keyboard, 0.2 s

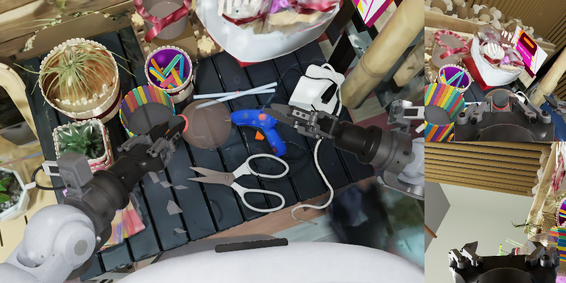R 99 890 279, -94 -12 32, -5 97 22, 89. L -64 926 260, 53 47 71, 80 -54 -24, 29. Camera 1160, 0 97 24, 100 0 0

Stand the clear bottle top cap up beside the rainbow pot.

L> d8 f11 w5 k2 e1 j8 x29
